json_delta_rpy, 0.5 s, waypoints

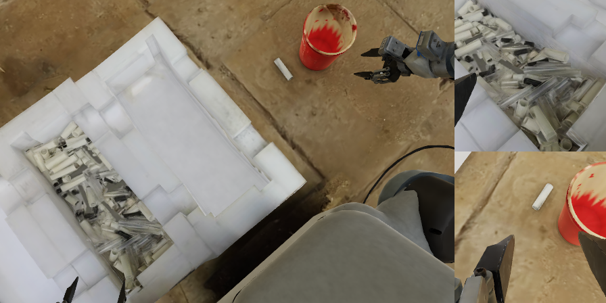R 272 -528 285, 59 24 -78, 46 -88 8, 53. L 271 282 335, 59 -59 -55, -71 -71 1, 101. Camera 143 30 1331, 16 -14 -98, -65 -76 0

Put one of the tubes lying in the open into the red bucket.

{"right": {"position": {"x": -27.5, "y": -94.1, "z": -112.7}, "rotation": {"roll": -11.7, "pitch": 13.2, "yaw": 2.7}, "grip": 0.52}, "left": {"position": {"x": -41.3, "y": -195.4, "z": -48.3}, "rotation": {"roll": -2.8, "pitch": -2.0, "yaw": -24.4}}}
